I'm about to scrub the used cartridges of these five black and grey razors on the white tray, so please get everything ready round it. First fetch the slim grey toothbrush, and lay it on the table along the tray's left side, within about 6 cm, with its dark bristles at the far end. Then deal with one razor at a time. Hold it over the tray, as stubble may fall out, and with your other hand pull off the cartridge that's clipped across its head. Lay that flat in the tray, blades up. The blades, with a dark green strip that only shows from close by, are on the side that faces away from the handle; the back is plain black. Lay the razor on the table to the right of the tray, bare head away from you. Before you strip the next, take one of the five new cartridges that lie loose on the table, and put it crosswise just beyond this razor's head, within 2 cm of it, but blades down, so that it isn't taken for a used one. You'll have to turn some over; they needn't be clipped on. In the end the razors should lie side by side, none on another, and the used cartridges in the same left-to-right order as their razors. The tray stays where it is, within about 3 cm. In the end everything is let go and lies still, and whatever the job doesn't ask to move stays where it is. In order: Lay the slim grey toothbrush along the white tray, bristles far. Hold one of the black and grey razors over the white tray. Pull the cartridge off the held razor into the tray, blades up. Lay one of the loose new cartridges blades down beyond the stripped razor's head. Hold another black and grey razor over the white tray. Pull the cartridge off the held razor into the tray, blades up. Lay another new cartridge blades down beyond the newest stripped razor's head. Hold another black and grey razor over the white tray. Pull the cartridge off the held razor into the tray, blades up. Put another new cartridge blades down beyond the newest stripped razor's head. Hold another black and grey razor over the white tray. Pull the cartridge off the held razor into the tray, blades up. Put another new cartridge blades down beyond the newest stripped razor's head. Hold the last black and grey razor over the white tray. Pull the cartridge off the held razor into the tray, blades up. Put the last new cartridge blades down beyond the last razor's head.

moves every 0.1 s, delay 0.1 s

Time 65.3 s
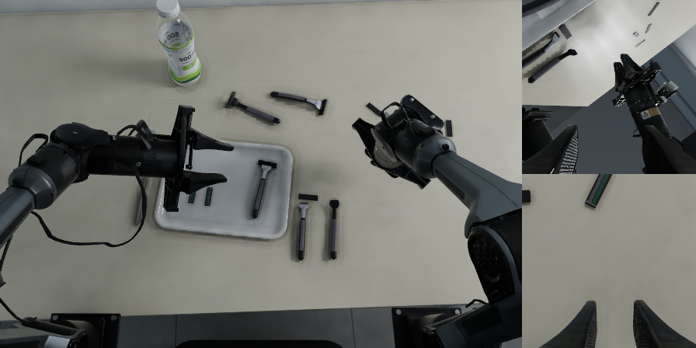C569 R561703335520596520564503424028 L484667318588546511521441578048

R541503551496534505500 L503486498503503492500
R530502537497526503500 L501493499501501496500
R521501526497519502500 L500495499
R510499512498511502500 L500496499
R504498505499506501500 L500496499
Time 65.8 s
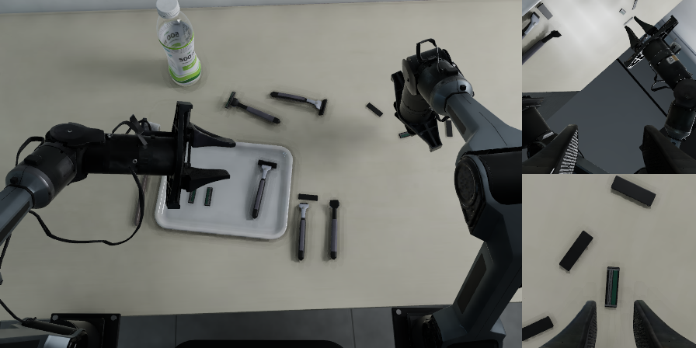C569 R575705352521597508533501405028 L485663318592539510519436575048

R501497501500503501500 L500496499
R500497501 L500497499
R500497501
R501497501
R501497501
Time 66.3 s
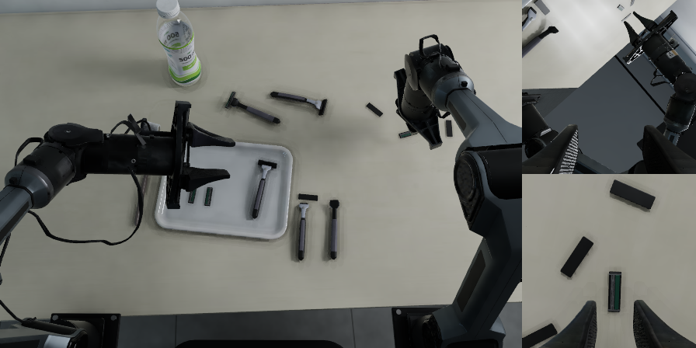C569 R575705352521598507530501405028 L485662317592537510518436575048

R501498501
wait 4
R500502500
R500505500
R501514500
R502521500500501500500
